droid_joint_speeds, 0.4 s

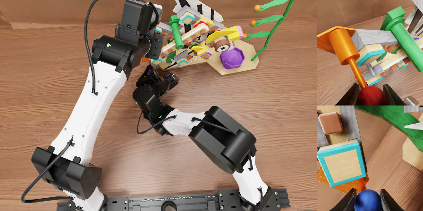R joints 48 127 68 37 48 75, 465 50 120, 98 -4 -20, -19 -51 -84, 25. L joints -25 105 110 -51 -3 -2, 462 48 311, 65 -25 -72, -37 -93 -1, 26. Camera 44 46 888, 34 -2 -94, -6 -100 0

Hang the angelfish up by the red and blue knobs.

[0.00, 0.00, 0.01, -0.01, 0.00, 0.00, 0.76, 0.00, 0.01, 0.01, -0.01, 0.00, 0.00, 0.76]
